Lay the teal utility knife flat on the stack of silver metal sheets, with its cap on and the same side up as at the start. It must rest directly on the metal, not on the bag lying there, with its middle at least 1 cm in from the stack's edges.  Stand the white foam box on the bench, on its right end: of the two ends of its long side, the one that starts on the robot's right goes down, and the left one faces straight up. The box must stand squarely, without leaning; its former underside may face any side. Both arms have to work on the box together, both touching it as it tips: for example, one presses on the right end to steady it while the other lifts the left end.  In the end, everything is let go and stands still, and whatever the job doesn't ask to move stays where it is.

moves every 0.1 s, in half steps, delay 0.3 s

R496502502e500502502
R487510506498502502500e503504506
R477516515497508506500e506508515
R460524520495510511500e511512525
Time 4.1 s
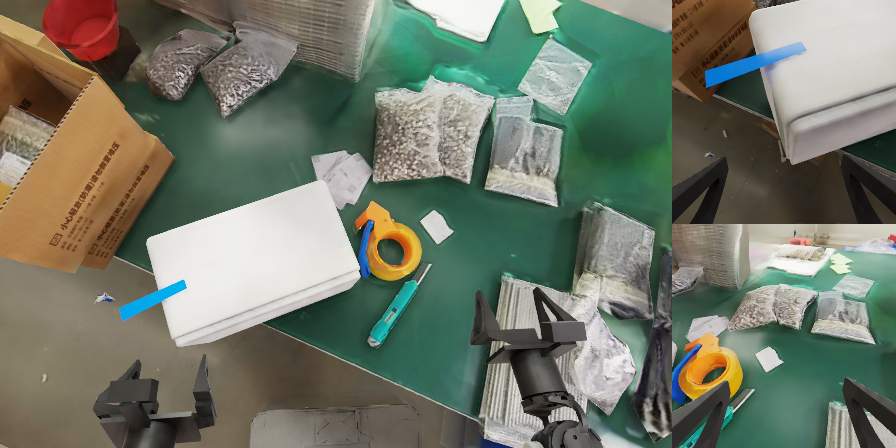C574 R576647267494535594600502505089e577637108 L451647241493560580600504507089e464631091

R452532523493512511500e514514533
R448540522489512509500e516516538
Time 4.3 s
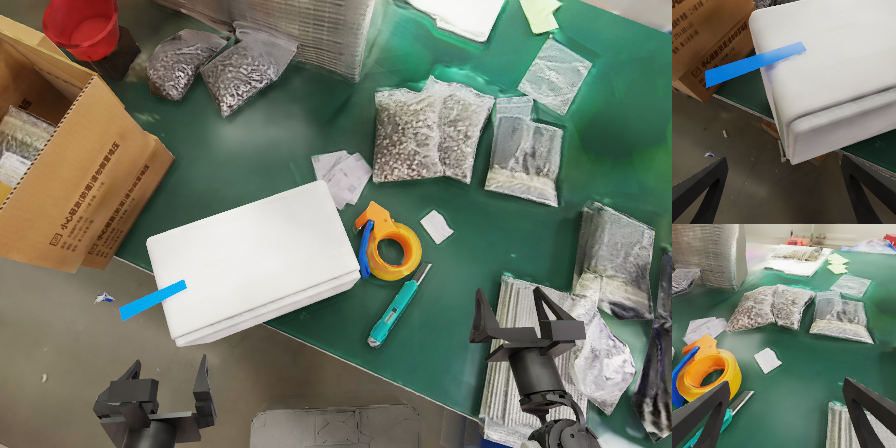C574 R575647268497535594600504502089e577638109 L451647241493560580600504507089e464631091

R442548518485514508500e519516542
R439554511482514504500e519516546
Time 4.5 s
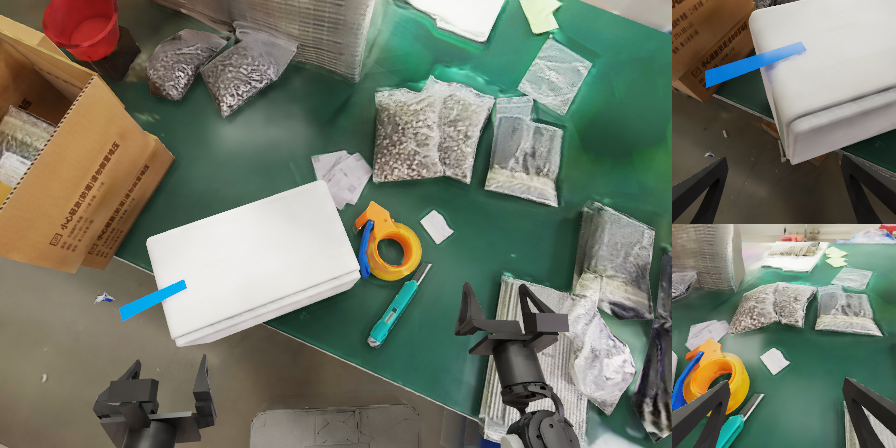C574 R570649270500536593600508497089e578639111 L451647241493560580600504507089e464631091

R438560501480512502500e521514546
R443562492478512498500e521512544
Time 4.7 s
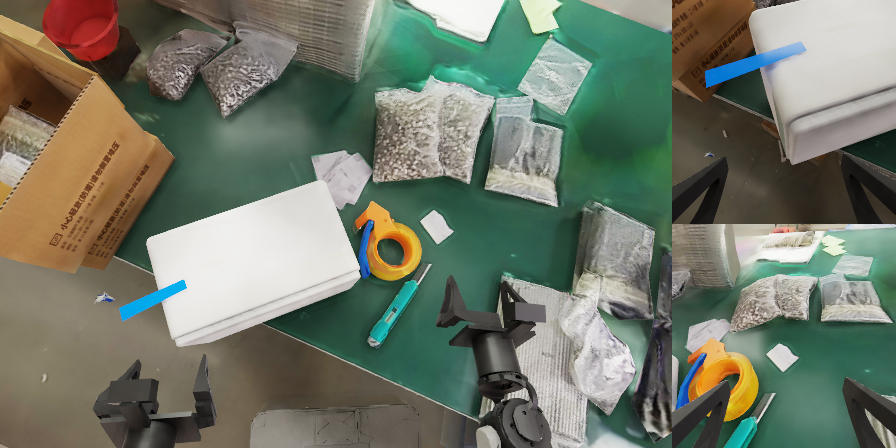C574 R565653272504540591599512490089e579640115 L451647241493560580600504507089e464631091

R448560486477510496500e521512544
R454556481477508494500e521510542
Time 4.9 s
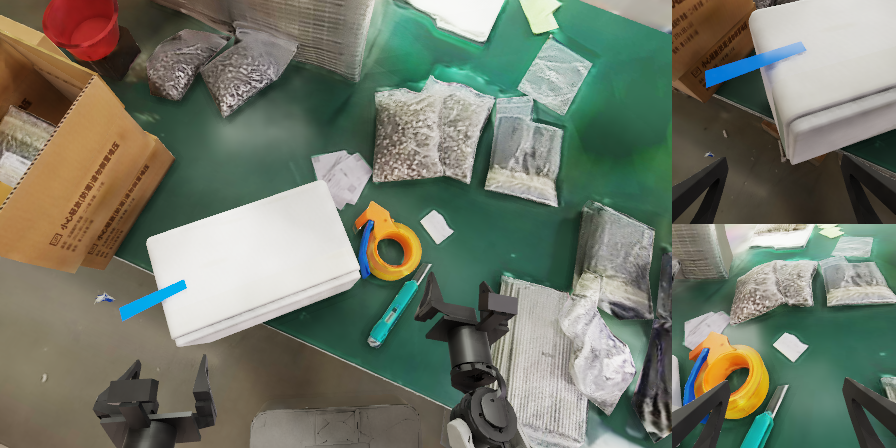C574 R558659273509546588598513483089e580642120 L451647241493560580600504507089e464631091

R465552476479508490500e518508536
R475542477483504490500e515506531
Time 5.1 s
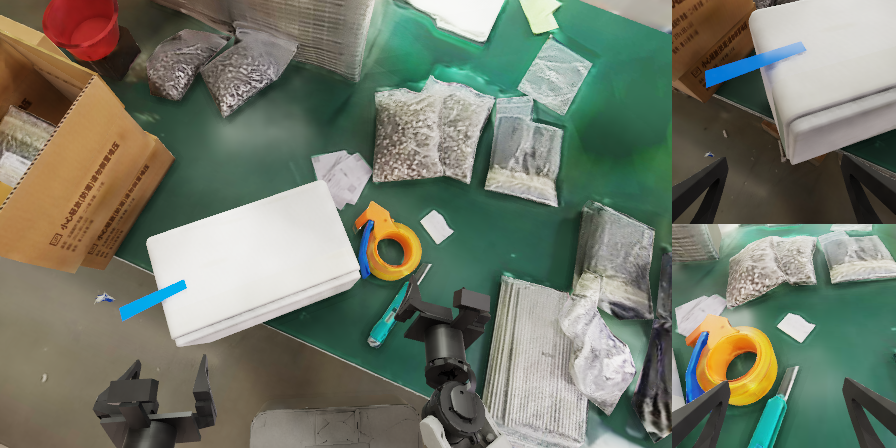C574 R552665271513554583597512477089e582643124 L451647241493560580600504507089e464631091

R482532482487502491500e513504523
R491522489491500495500e510502515
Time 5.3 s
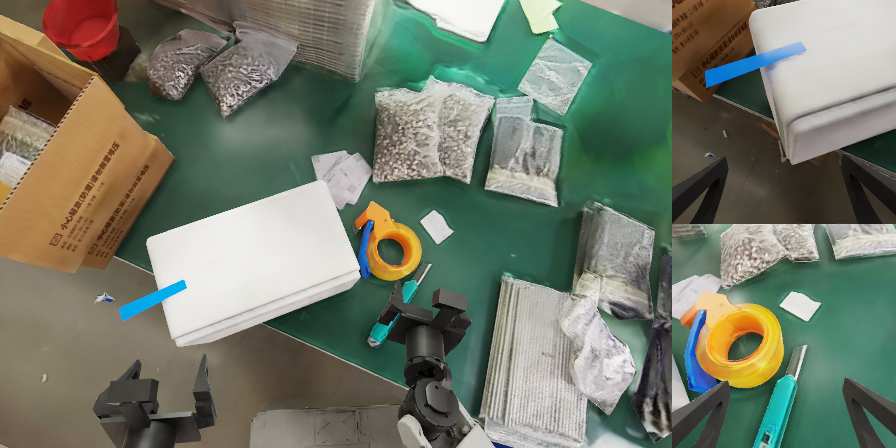C574 R548671269518560578596508472089e584644128 L451647241493560580600504507089e464631091

R498510496e505500508
R500506498
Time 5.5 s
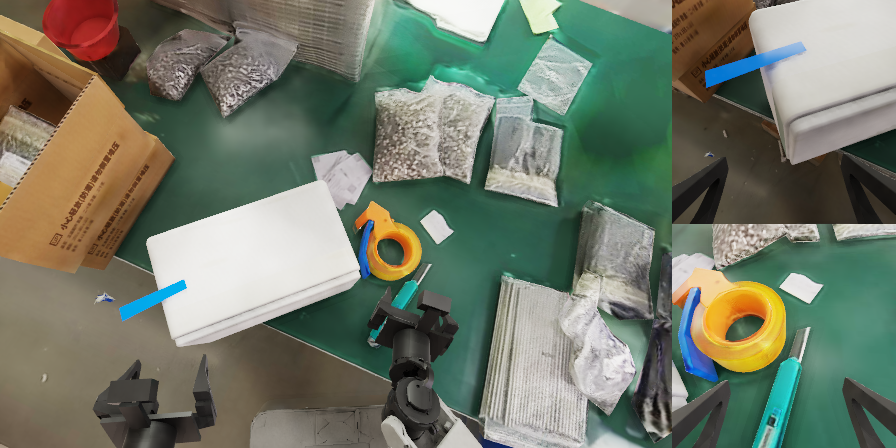C574 R545675266521564574595504470089e585644130 L451647241493560580600504507089e464631091

R500506498
R500504496
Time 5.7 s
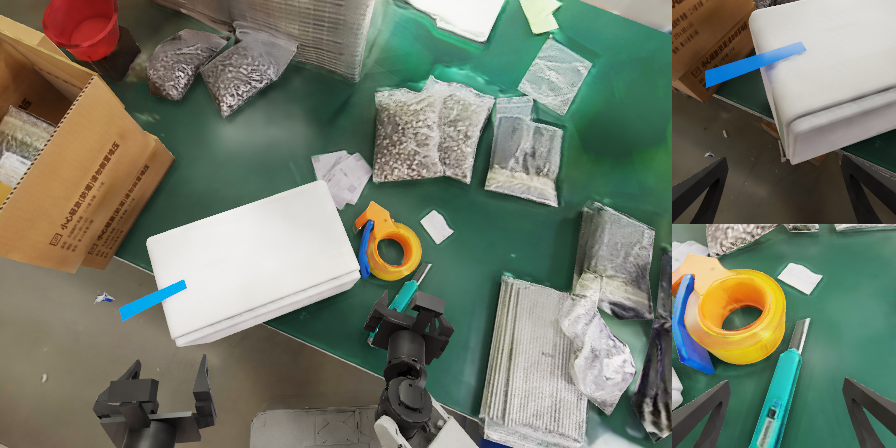C574 R544676265523565573595501469089e586645132 L451647241493560580600504507089e464631091

R500504496
R500506496
R500506498
R500504498
R500504496
R500504496
R500506498
R500506498
hold
R500504498
R502516502498504498469
R503526508498508500469
R501532510500508500484e438502487
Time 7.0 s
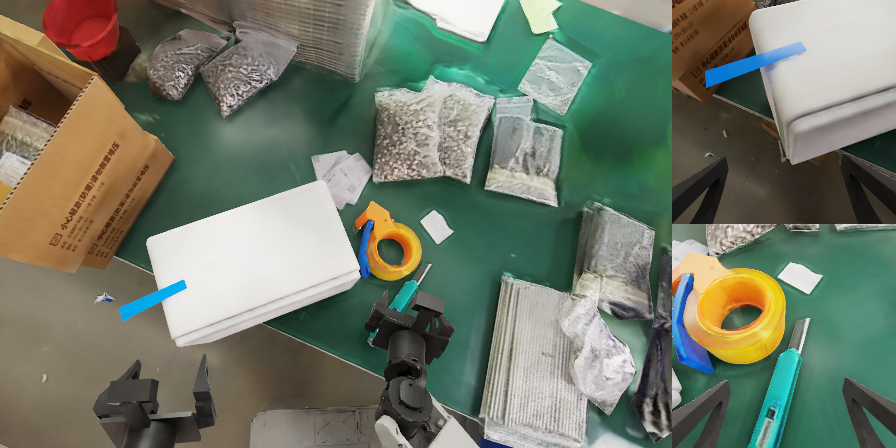C574 R544676265523565572595501469089e586645132 L451647241493560580600504507089e464631091

R502528514502510502500e424500484
R495530507498510504500
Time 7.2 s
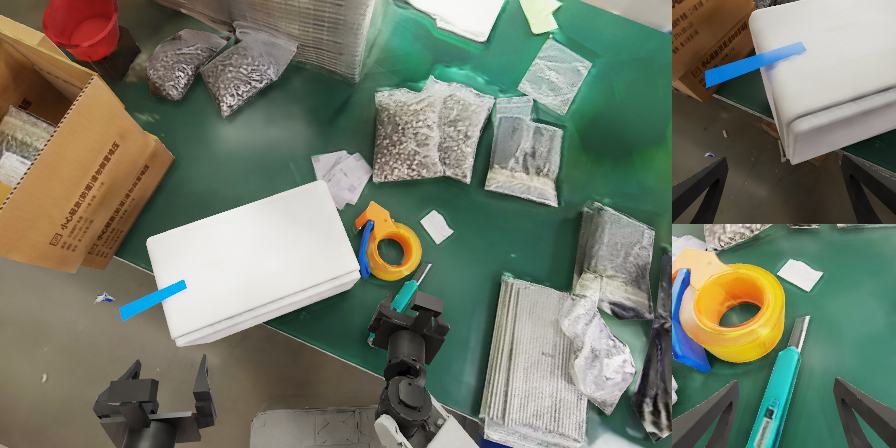C574 R545679265523566572595500469066e585645132 L451647241493560580600504507089e464631091

R488532501496506502500
R497524506500506500500
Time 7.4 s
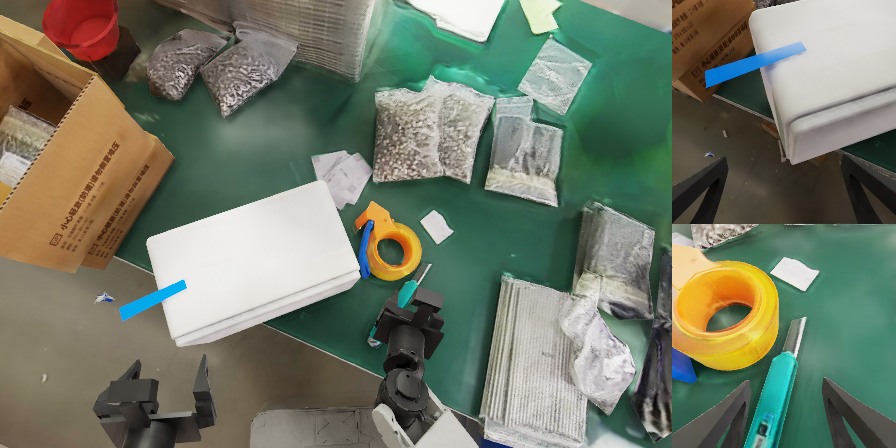C574 R547681268527564572594499466057e581645132 L451647241493560580600504507089e464631091

R501518508
R501510508
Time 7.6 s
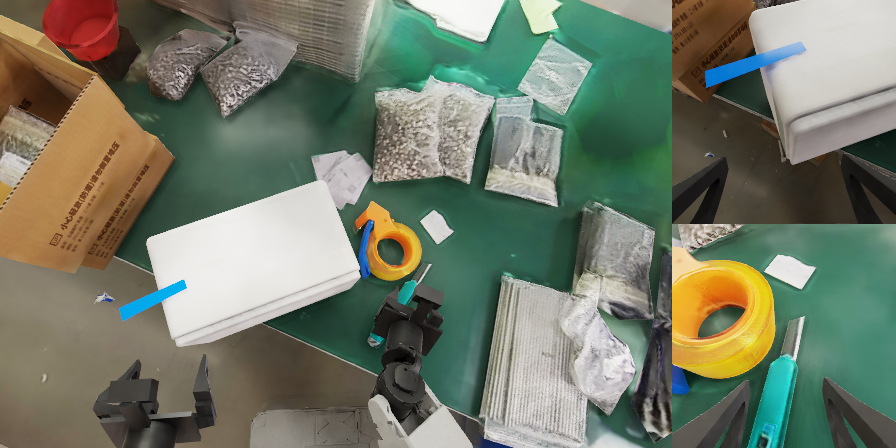C574 R546684268528566570593500462057e575645131 L451647241493560580600504507089e464631091

R500508504
R500504502500502500460
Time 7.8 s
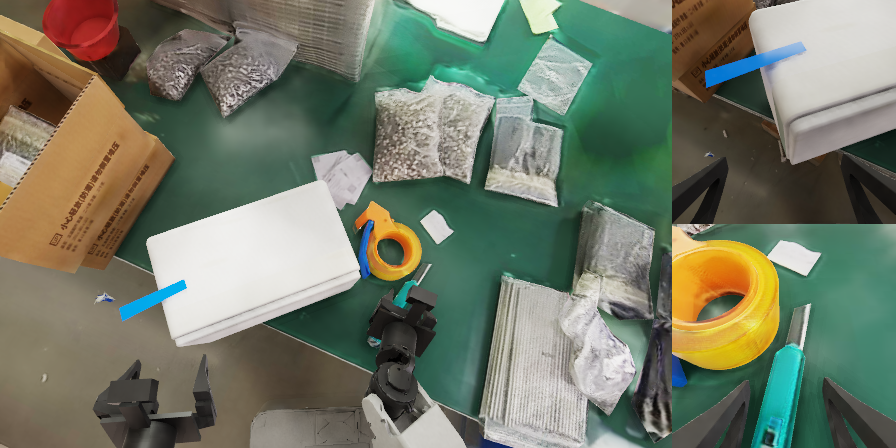C574 R545687268529566569592500462057e574645131 L451647241493560580600504507089e464631091

R500502500500502500460
R502502500500502500467
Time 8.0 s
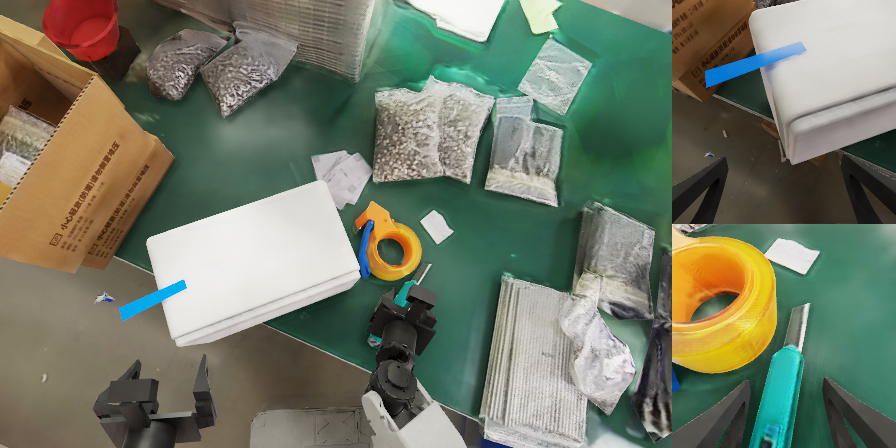C574 R546688268530566569592500461057e574645132 L451647241493560580600504507089e464631091

R500504500498500502483
R498504500500498502483
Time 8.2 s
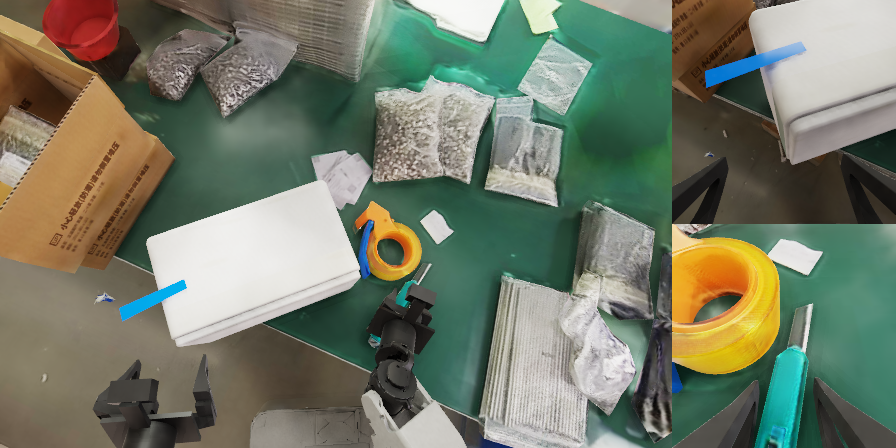C574 R546687269530565570592500461035e574645132 L451647241493560580600504507089e464631091

R498504500500498502483
R506482495
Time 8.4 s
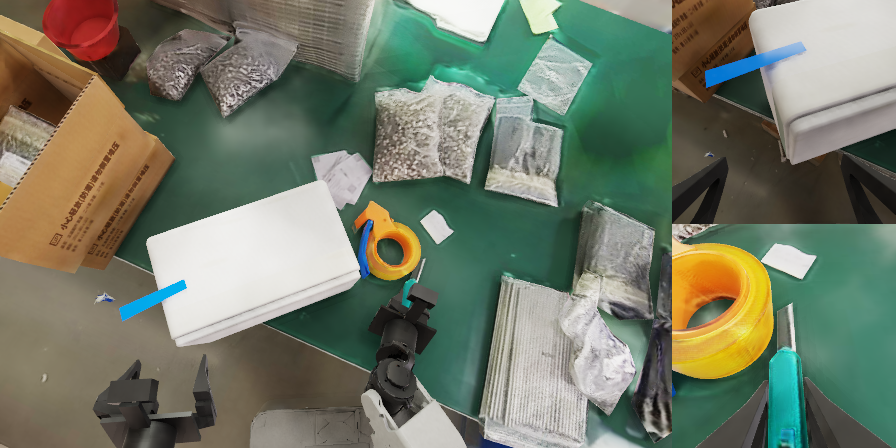C574 R547687269531565570592500460027e574645132 L451647241493560580600504507089e464631091

R509458493500498500490
R527430487500494500490
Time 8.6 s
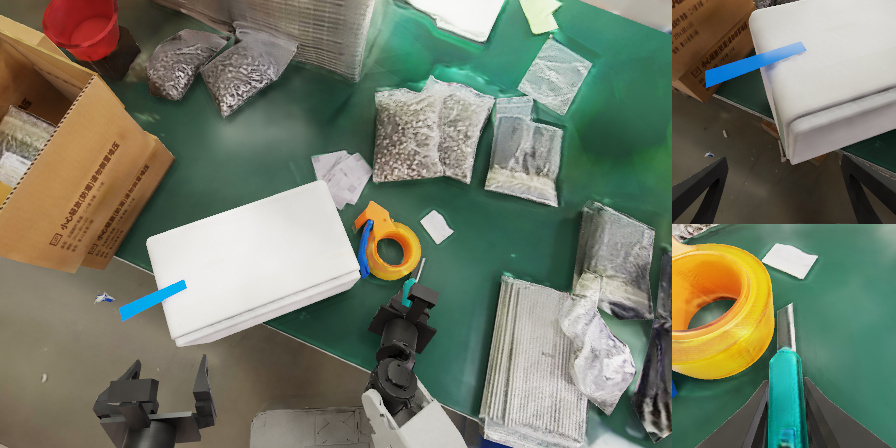C574 R546687269530565570592500460027e574645132 L451647241493560580600504507089e464631091

R542416483500492500490e493488454
R564442477502492500490e498484442
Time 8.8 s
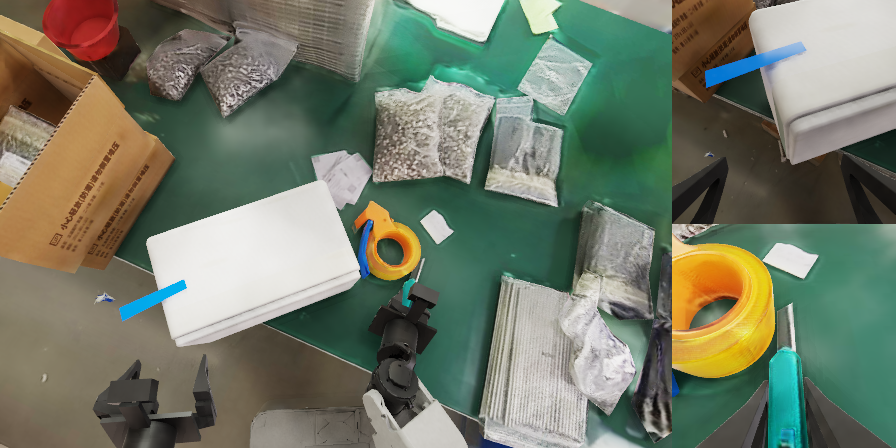C574 R546685269529566570592501461027e574645132 L451647241493560580600504507089e464631091

R565482465500494500490
R548502461498488502490
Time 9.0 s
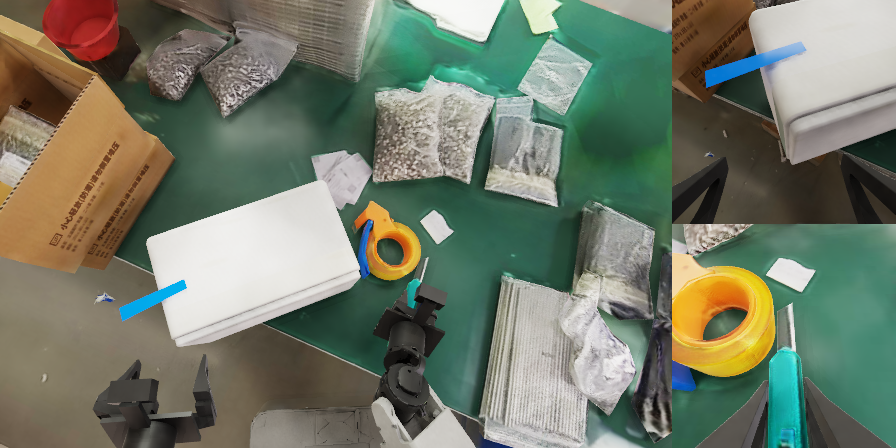C574 R549678268527566571593500464027e575645129 L451647241493560580600504507089e464631091

R567504465498488498490e541480449
R581498469500492496490e541478451
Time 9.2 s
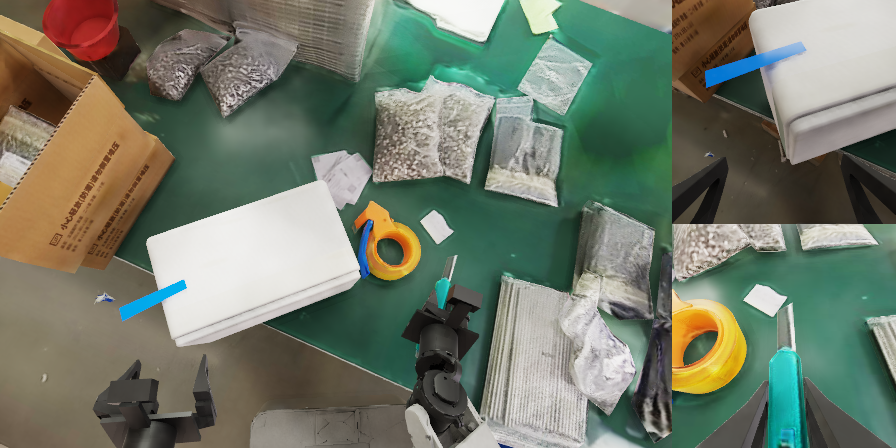C574 R558672266527564572594500465027e576643124 L451647241493560580600504507089e464631091

R573502466500492498490
R550504464500488502490
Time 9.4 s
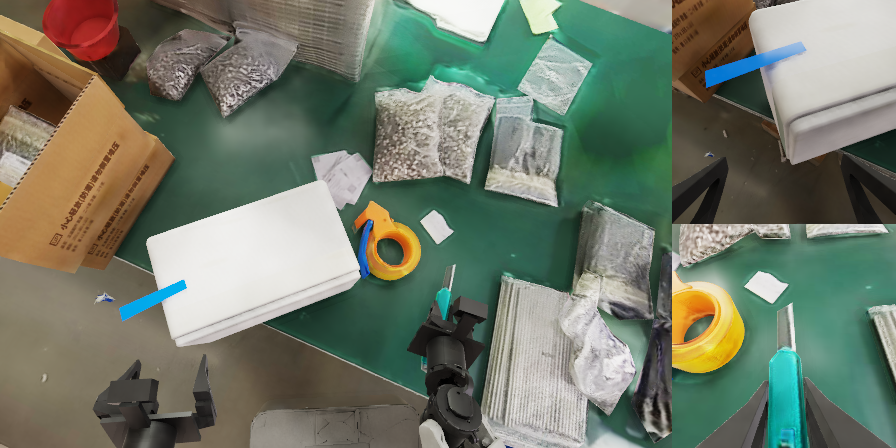C574 R561673262521566572596502471027e580642119 L451647241493560580600504507089e464631091

R569504466500490498490
R577500469500492496490
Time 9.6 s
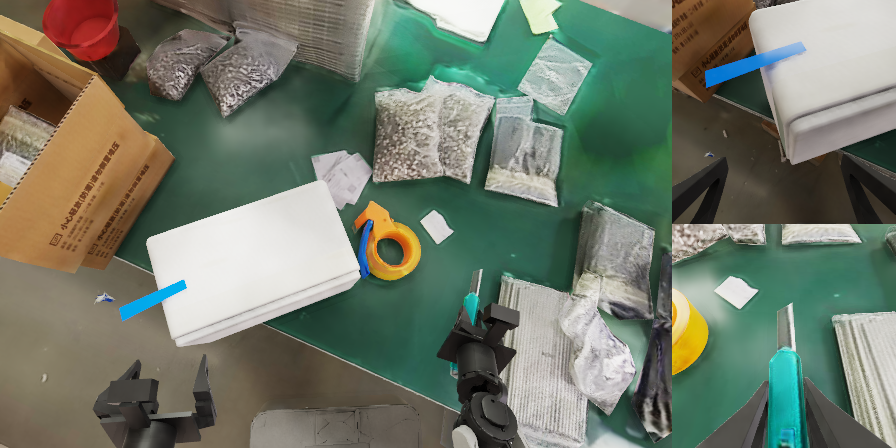C574 R571673260521565573596500472027e585640115 L451647241493560580600504507089e464631091

R567500471500488498490
R565500469500488500490
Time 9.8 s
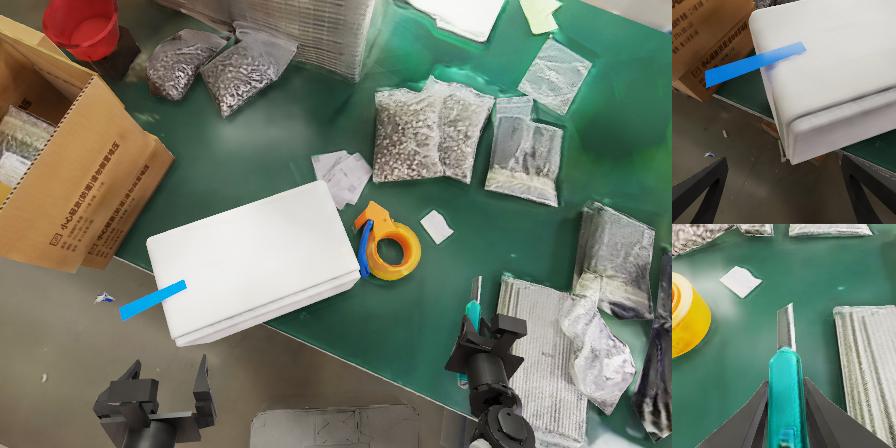C574 R575674256516566573597502477027e592637111 L451647241493560580600504507089e464631091

R567500467500490498490
R563514469500492498490
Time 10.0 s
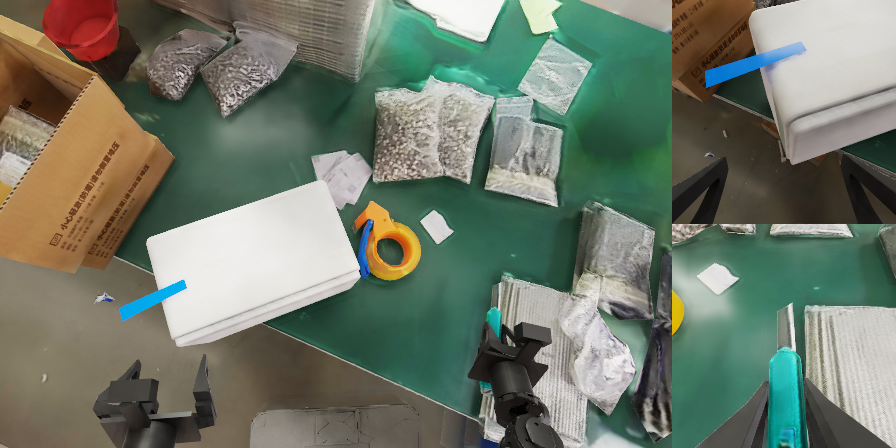C574 R583674254515566574598500480027e599634108 L451647241493560580600504507089e464631091

R548524475500494500490
R530520483
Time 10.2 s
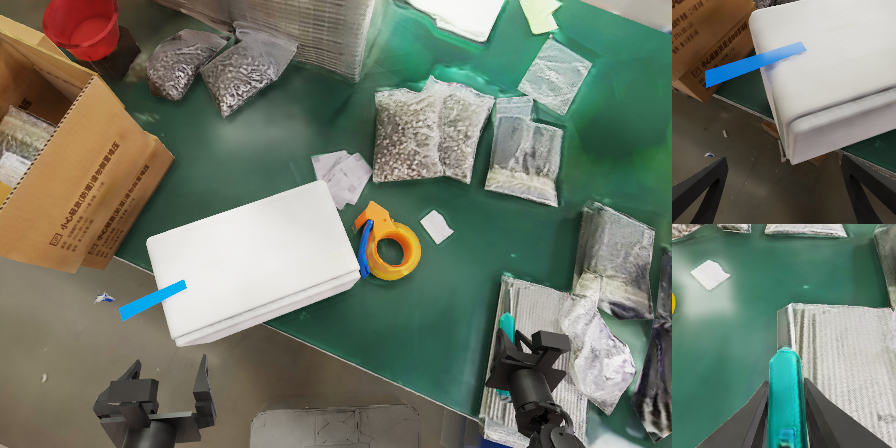C574 R589674251512566574599501484027e606630105 L451647241493560580600504507089e464631091

R517522488
R511520495
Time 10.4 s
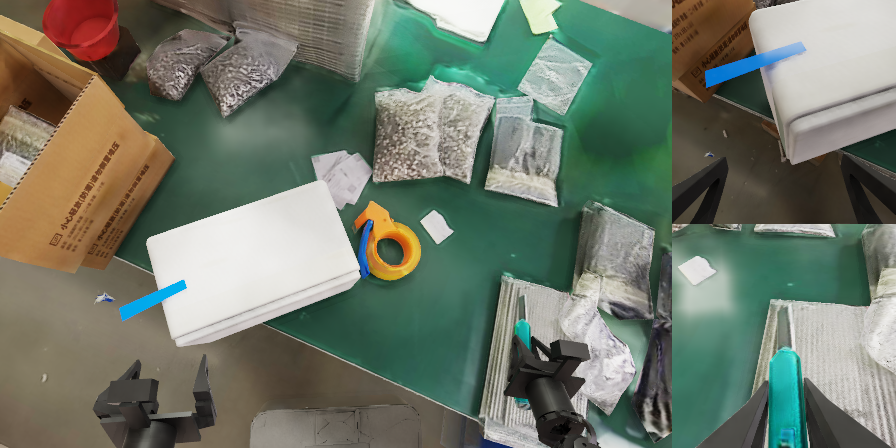C574 R595675248510565575599500487027e611626102 L451647241493560580600504507089e464631091

R508518497
R504516498
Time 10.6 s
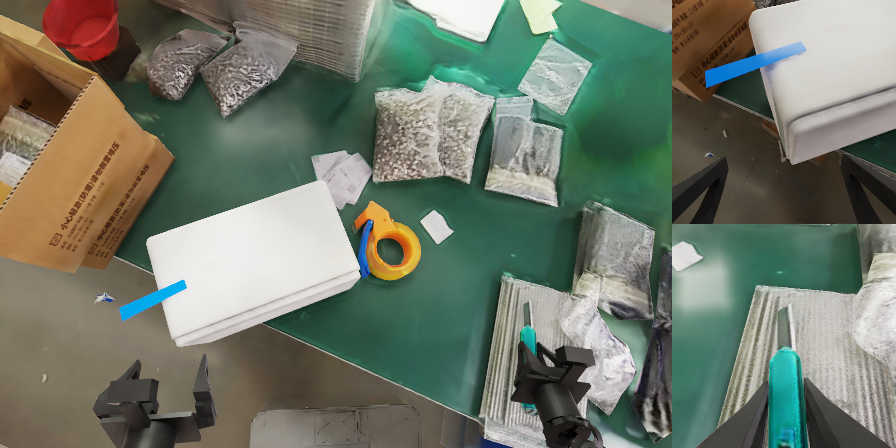C574 R599678246510566574599500487027e614625101 L451647241493560580600504507089e464631091

R500506500502498500525
R500500502502498500525
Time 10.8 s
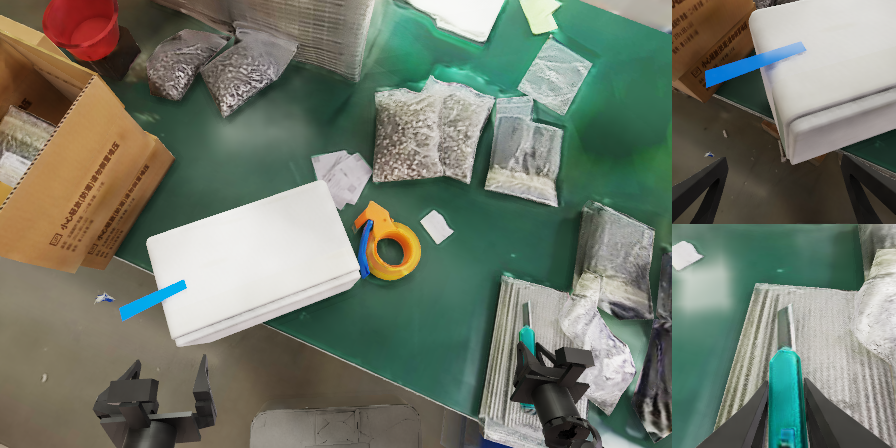C574 R599679246509566575599500487027e614624100 L451647241493560580600504507089e464631091

R502500500500500500519
hold
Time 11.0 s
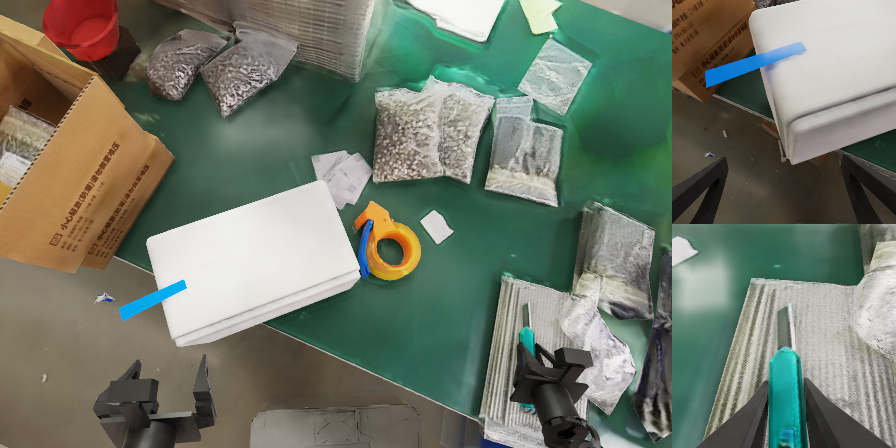C574 R599680246509566575599501487030e614624100 L451647241493560580600504507089e464631091

hold
hold
